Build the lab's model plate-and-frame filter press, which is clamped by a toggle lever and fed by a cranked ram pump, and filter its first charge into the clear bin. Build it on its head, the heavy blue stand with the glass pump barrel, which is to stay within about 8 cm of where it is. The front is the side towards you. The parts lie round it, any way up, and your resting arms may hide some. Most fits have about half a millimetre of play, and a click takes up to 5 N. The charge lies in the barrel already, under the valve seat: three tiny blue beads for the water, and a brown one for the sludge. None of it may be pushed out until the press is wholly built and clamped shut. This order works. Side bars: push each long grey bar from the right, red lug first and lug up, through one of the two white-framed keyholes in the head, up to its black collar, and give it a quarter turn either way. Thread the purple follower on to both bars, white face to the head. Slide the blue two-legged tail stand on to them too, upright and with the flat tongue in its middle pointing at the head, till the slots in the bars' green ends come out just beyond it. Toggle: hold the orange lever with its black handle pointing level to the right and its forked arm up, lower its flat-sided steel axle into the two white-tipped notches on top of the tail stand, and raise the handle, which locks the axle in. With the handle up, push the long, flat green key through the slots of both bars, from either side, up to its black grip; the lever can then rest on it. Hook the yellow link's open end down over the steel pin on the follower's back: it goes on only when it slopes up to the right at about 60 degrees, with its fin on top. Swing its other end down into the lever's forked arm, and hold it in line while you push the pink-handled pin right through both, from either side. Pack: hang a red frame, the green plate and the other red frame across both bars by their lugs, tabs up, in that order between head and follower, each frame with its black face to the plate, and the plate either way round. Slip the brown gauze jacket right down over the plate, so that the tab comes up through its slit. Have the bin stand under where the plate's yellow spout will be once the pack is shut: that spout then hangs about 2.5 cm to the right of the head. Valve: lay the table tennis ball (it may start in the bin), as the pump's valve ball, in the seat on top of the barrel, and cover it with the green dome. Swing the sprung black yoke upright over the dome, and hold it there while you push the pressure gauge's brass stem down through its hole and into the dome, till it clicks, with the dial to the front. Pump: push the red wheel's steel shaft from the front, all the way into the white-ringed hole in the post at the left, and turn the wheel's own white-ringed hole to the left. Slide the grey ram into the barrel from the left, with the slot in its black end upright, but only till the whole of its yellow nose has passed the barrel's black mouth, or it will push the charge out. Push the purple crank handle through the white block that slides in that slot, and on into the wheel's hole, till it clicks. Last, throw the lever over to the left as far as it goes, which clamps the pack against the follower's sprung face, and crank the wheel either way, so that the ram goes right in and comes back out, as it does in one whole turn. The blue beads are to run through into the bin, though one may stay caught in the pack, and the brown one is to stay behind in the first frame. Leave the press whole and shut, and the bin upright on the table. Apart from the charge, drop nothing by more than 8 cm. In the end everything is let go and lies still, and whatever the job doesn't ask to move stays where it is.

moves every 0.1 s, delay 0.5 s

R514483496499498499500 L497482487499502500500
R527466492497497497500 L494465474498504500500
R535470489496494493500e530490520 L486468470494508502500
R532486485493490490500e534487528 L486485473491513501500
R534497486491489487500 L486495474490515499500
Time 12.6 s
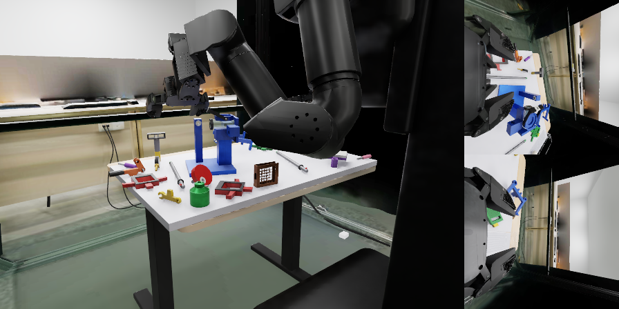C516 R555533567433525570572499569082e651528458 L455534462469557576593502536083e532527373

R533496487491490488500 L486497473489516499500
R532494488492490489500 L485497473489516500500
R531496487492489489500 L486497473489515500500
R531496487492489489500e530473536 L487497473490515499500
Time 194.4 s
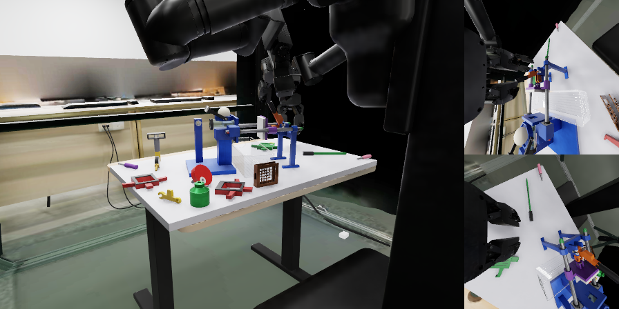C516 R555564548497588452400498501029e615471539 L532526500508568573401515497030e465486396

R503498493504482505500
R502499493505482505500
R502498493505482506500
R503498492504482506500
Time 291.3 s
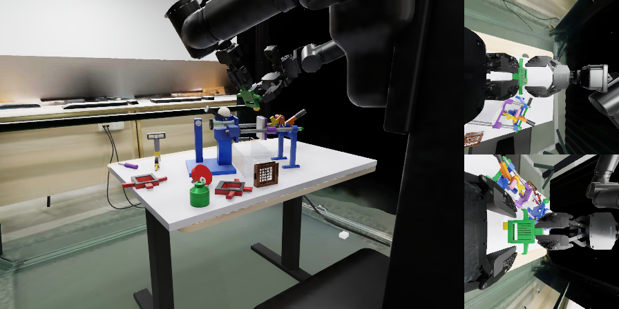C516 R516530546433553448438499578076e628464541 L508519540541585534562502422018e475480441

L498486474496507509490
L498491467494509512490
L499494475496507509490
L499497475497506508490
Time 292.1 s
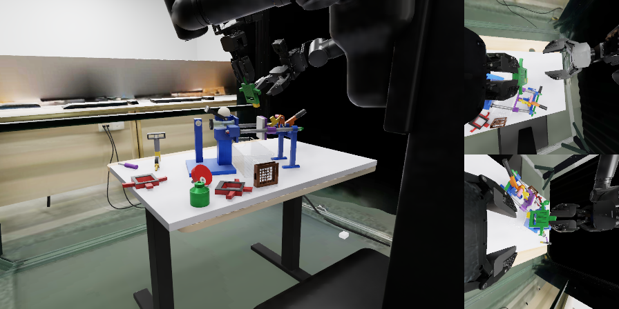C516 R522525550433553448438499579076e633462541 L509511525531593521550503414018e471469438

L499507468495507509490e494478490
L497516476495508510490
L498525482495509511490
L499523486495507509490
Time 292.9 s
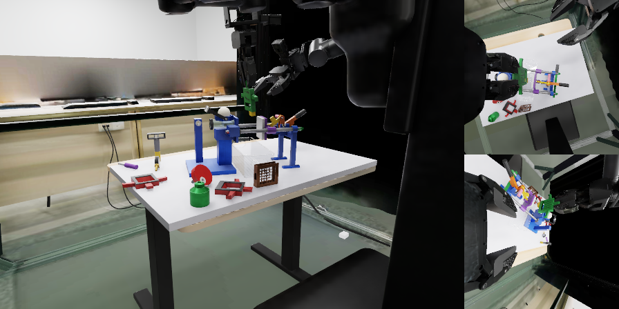C516 R522525550433553448438499578076e633462541 L509516501509599505531502405018e466457431

L499511498
L499509499499501501490
L500509499
L500508499
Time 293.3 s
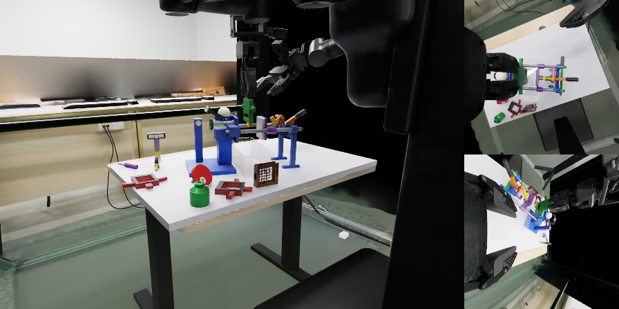C516 R522525550433553448438499578076e633462541 L510524499503600502525501403018e467457433

L500507499500500501490
L500507499
L500507499499501501490
L500505499
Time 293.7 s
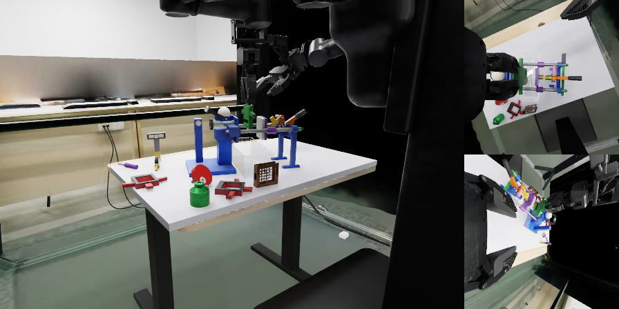C516 R522525550433553448438499578076e633462541 L510528498502600501524500403018e467458433

L499503500
L499501500
hold
hold
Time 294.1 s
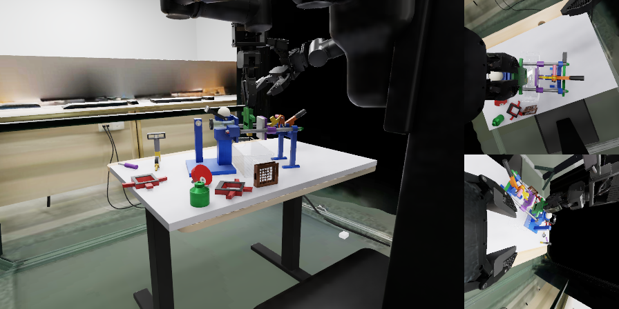C516 R522525550433553448438499578076e633462541 L510531498501600501524501403018e467459434

hold
L500506499
L500510500
L500511499
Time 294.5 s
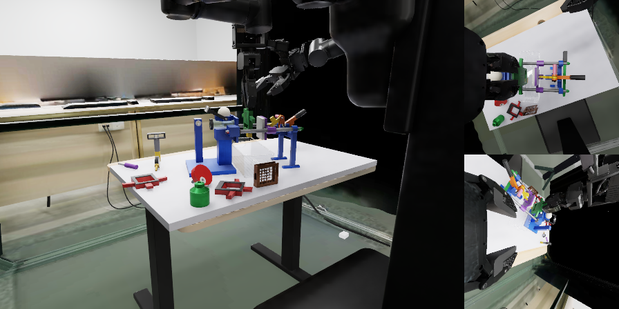C516 R522525550433553448438499578076e633462541 L510531498500600500523500403018e467459434

L500509500
L500506500
L500505500
L500506500
L500507500
L501507500
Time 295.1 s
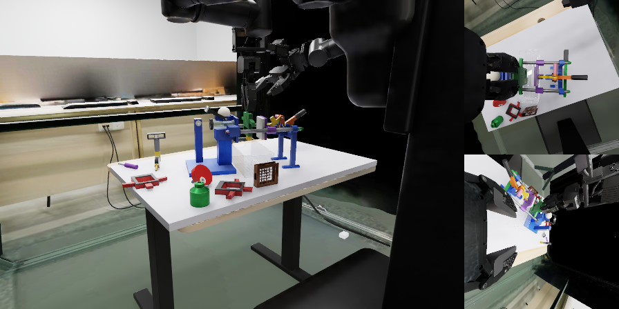C516 R522525550433553448438499578076e633462541 L509535498500600500523500403018e467461434

L501504500
hold
hold
hold
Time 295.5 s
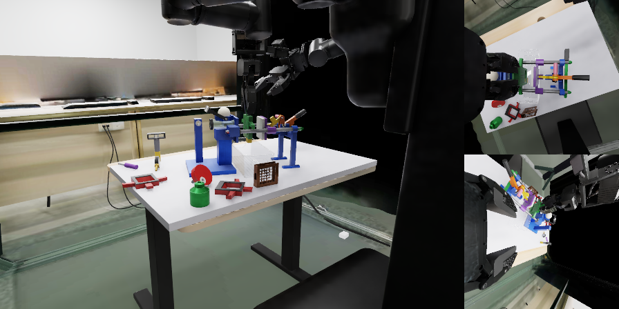C516 R522525550433553448438499578076e633462541 L509537498500600500523500403018e467462434

L499500500500500500514
L499500500500500500510
L500500500500500500508
hold
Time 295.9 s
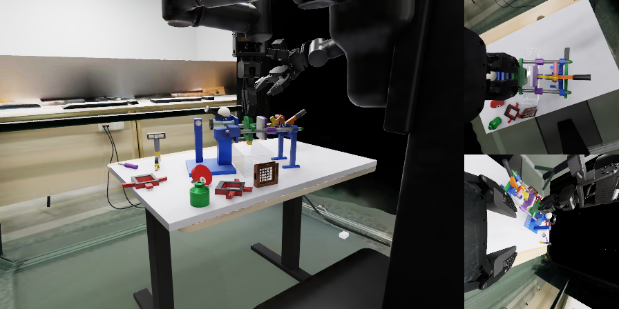C516 R522525550433553448438499578076e633462541 L510538498500600500523500403018e468463435

hold
hold
hold
L499489500
L499478500
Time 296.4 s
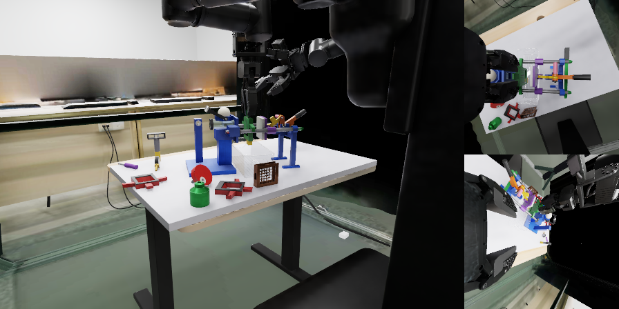C516 R522525550433553448438499578076e633462541 L510538498500600500523500403026e468462435

L500470502
L500469502
L499476487503498494507
L498484473505496489507
L498492471505496489506
L500502471504497489500
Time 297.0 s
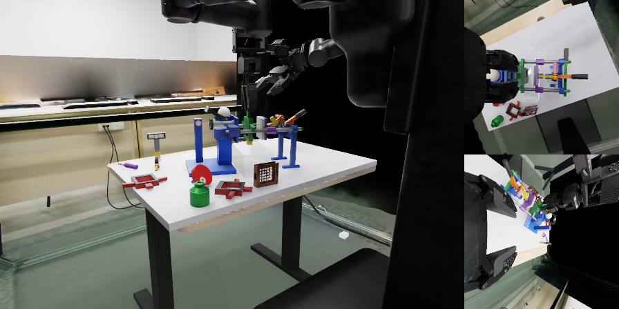C516 R522525550433553448438499578076e633462541 L510533498500600499523499403027e467460433

L500511469505496487500
L499514469504496488500
L500517470503496489500
L500520471504496488500
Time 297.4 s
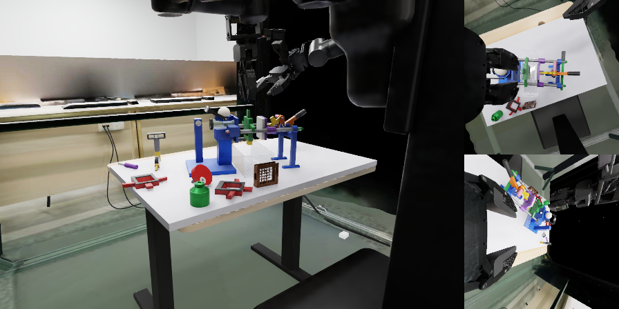C516 R522525550433553448438499578076e633462541 L509525492509600504527501404032e463460423

L499523469503496488500
L499515479502497493500
L499515479502497493500
L500519477504497490500
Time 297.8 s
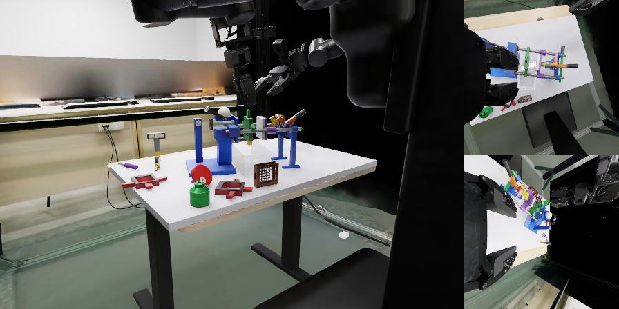C516 R522525550433553448438499578076e633462541 L509529480524596511531503405033e460467402

L497526469502496489500
L498519478500497493500
L499518478501497493500
L500520477503497490500
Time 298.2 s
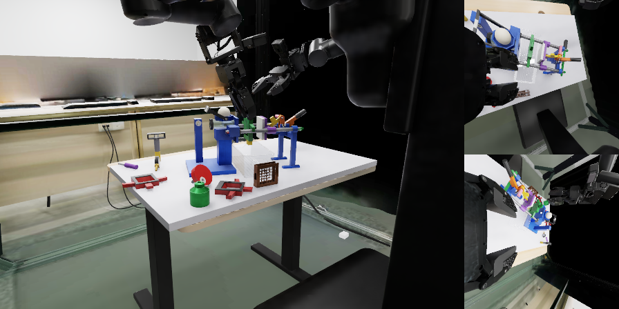C516 R522525550433553448438499578076e633462541 L509536471536592518536504407033e463468381

L497527469501495489500
L499520478501497493500
L499516481501498494500
L500513485502498494500
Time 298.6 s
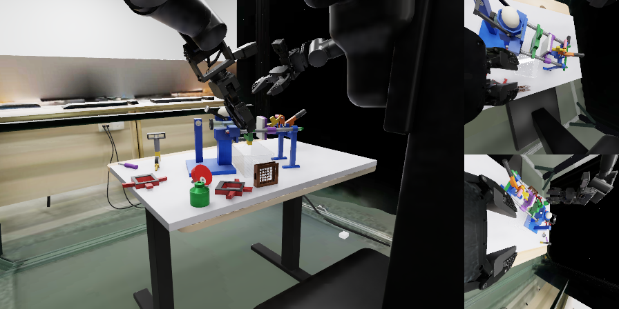C516 R522525550433553448438499578076e633462541 L508543463546586524540504408033e467464367

L498515484500497495500
L500512487500498496500
L499509490501499497500
L499507492501499497500
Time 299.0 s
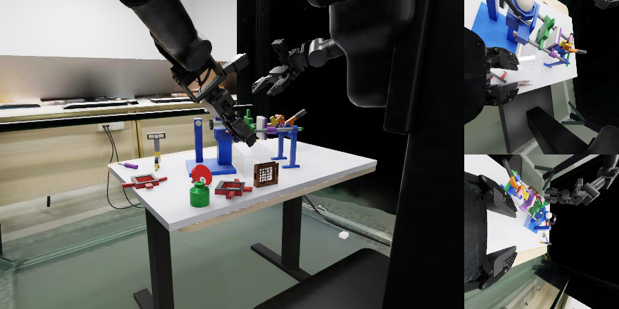C516 R522525550433553448438499578076e633462541 L508551454555578529544503410033e471460360

L499506493
L500505494500499498500
L500504495
L499505495500499498500
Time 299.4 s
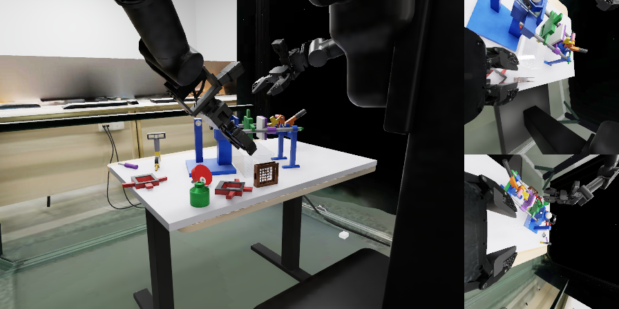C516 R522525550433553448438499578076e633462541 L508555450559574532546502411033e472459358

L500505495
L500504496
L501501498
hold
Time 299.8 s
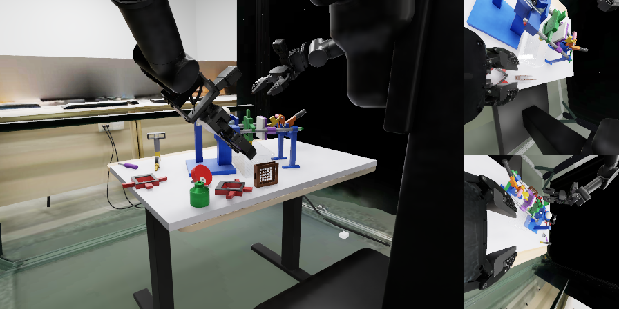C516 R522525550433553448438499578076e633462541 L508557447561572533547501412033e472459358

hold
hold
L507508504
L512514507
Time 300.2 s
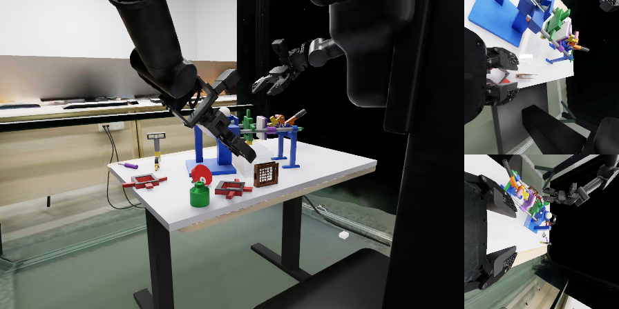C516 R522525550433553448438499578076e633462541 L508559446562571534548501412033e472460358

L515515507500500499500
L511512505
L509510504
L507508503
L506507503
L505506502
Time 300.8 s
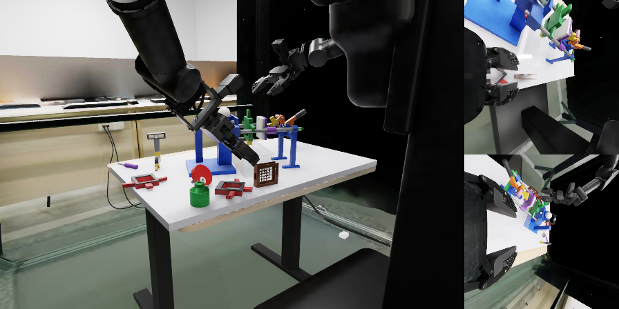C516 R522525550433553448438499578076e633462541 L511562448561571534548501412034e471462359

L504505502
L504505502
L504505502
L504505501
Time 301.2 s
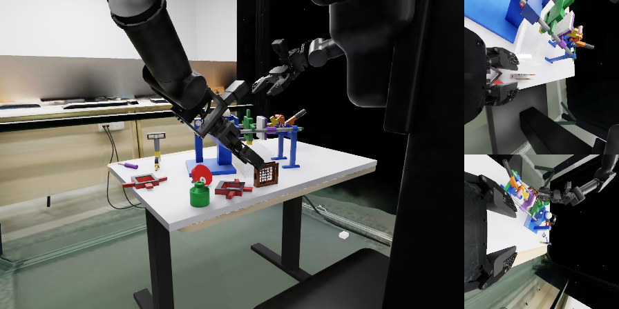C516 R522525550433553448438499578076e633462541 L514566450562571535548501412034e470465362

L502503500500500500466
L501501500500500500466
L500500500500500500474
L500500500500500500483
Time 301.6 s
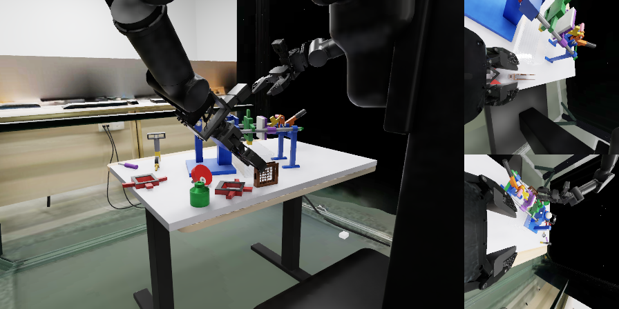C516 R522525550433553448438499578076e633462541 L516568451562571535548501412034e470467363

L500500500500500500483
L500500500500500500483
hold
hold
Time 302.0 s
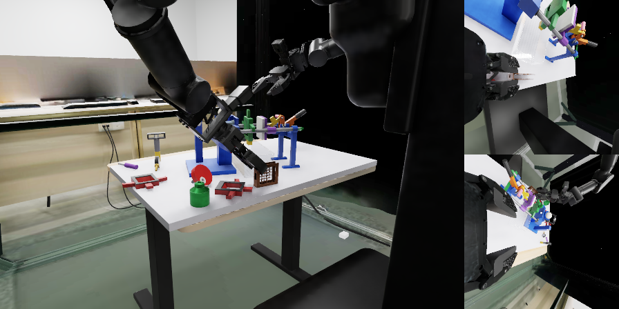C516 R522525550433553448438499578076e632462541 L516569451562571535548501412018e470467363

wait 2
R504513498503496495500 L500485502500501501490
R507527495507491491500 L500471503501502502490
R505522497505493493500 L499473506502502502490
R505518499504495494500 L498474509502505505490
R507521500505494493500 L498469510502508509490
R507524497505492492500 L498462515504509510490
R507525498506492491500 L497463515505509511490
R508527497507492491500 L497463515505510512490
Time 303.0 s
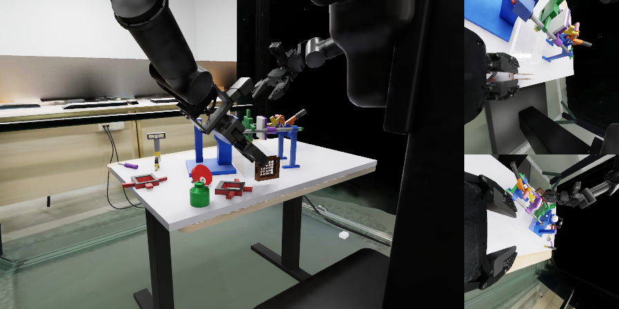C516 R523531549441560446432499573076e629462541 L517563451561571534546502411018e470464361

R508523497505493492500 L498468513504508510490
R509525498506492491500 L498468515504509510490
R509531498508490489500 L498467516504511513490
R506522497504493493500 L499476514504508509490
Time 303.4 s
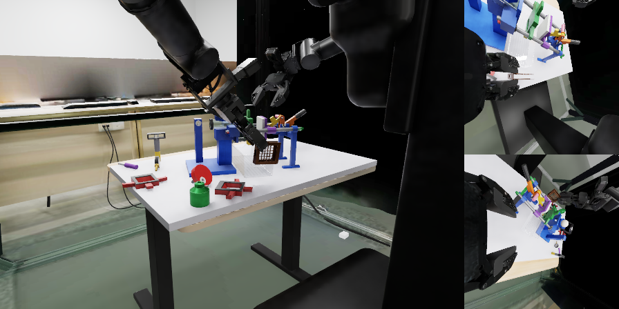C516 R525539548453569446425501566076e623462541 L517551454557577529537508407018e471461360

R507523497504494493500 L500477514504509509490
R511531498507491490500 L499474514504511512490
R511536493508488487500 L499469520506513514490
R511536494508489488500 L498471519506513515490
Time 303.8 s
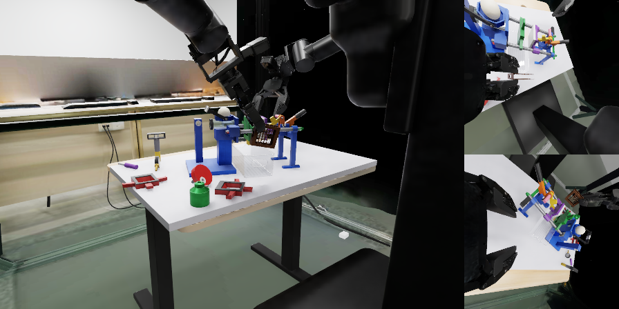C516 R528548547469580448418505557076e616463541 L516539458548584525523516404018e470460361

R508522498505494493500 L499474519506513515490
R505509500501499497500 L500476519506513514490
R503502503 L500480519505513514490e492516534
R502502501 L499482518505513515490e493516535
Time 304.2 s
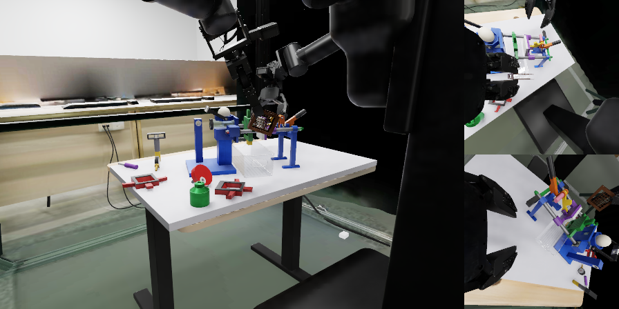C516 R531559545486587453412511546076e608465539 L516530463539589523506522403018e467462367

R501502500 L502484518505513513490
R501502500 L501484517505513513490
R501502500 L500485518505513514490
R501501499 L499485517504513515490
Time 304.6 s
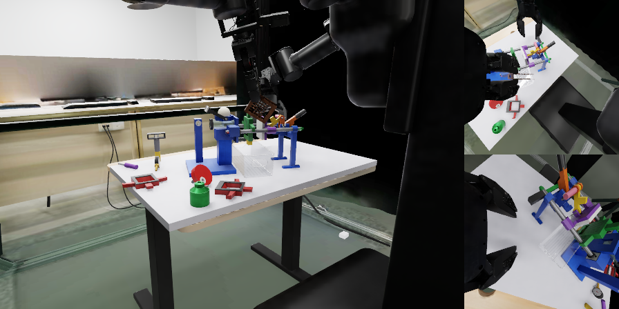C516 R533566544496590457410515540076e602467537 L515521470524595522483527405018e463465379

R501501499 L500485517504513514490
L499485518504513514490
L499486517504513514490e499481524
L499486517505513514490e499476522
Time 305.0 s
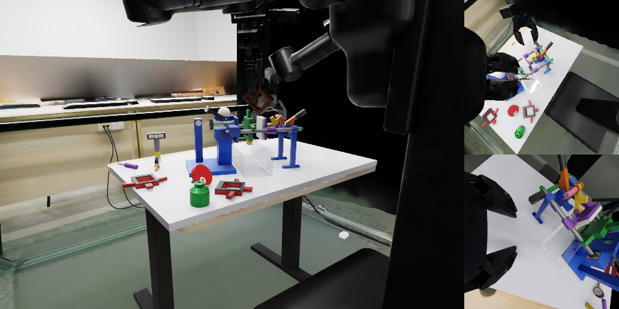C516 R533566544496590457410516540076e601467537 L515515476509596525461527412018e461469392

L498487517505513515490
L498489517504513515490
L499492517504513515490
L499494517504512514490e502478516
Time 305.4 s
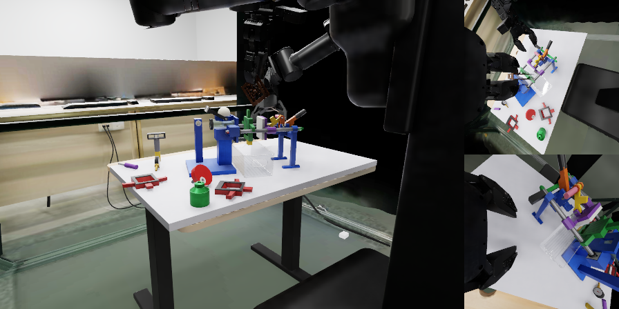C516 R533566544496590457410516540076e601467536 L515509483495595529440521422018e460467403

L499498516504512514490e503476514
L497499517504513515490
L499504516504513515490
L500506517504513514490
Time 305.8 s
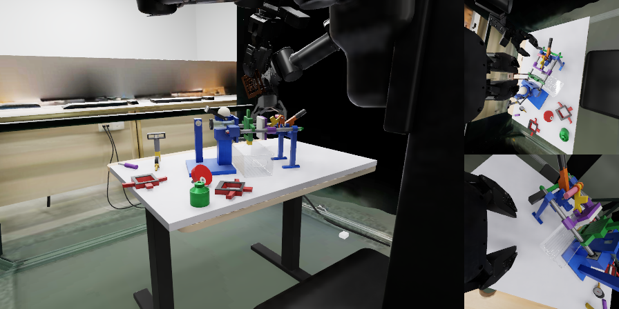C516 R533566544496590457410516541076e601467536 L514505490482591537424511436018e460461411

L500511516504513514490e504487513
L499513516504512514490e505486513
L498518515503512515490
L499521514503512514490
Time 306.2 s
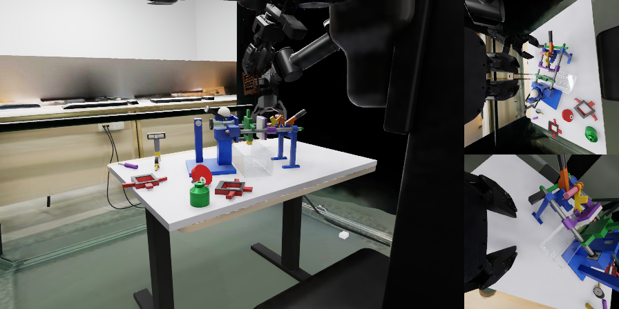C516 R533566544496590457410516541076e601467536 L514505496472584546413497451018e461455417

L500516508502508509490
L501516502500504504490
L501514501e502499504
L501515499500501502490e502498504
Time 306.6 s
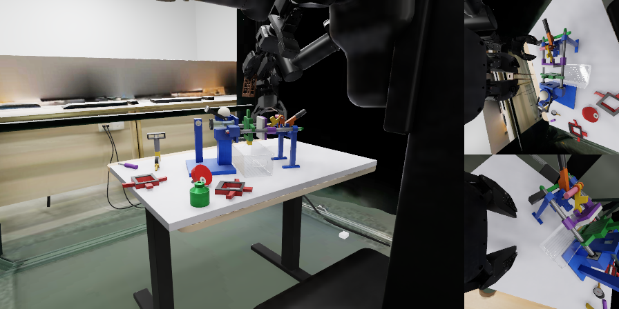C516 R533566544496590457410516541076e601467537 L513509503465574557407482467018e463452422

L499510499
L500508499500501501490
L501507500500501501490
L501507500
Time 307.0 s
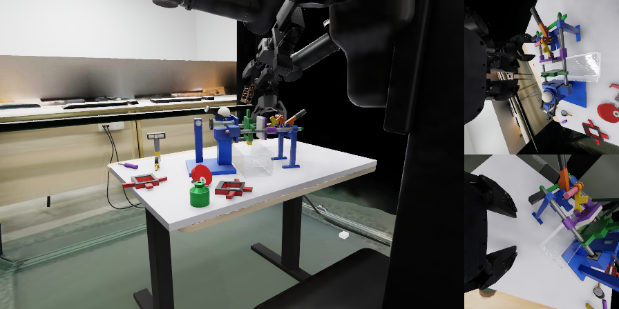C516 R533566544496590457410516541076e601467537 L513516506463569562407472476018e464454426

L500506500500501501490
L500506500e501496502
L500506500e501495503
L500502500
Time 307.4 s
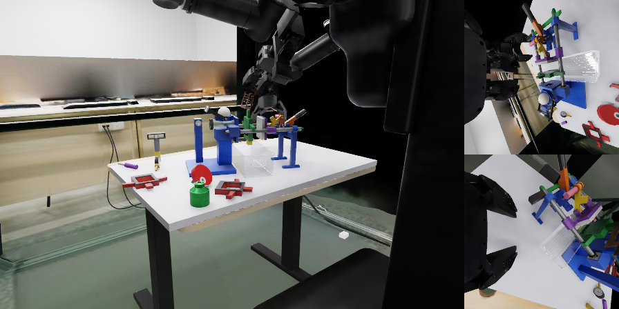C516 R533566544496590457410516541076e601467537 L513520506462568563407470477018e464454427

hold
L500498501
L500498501
hold
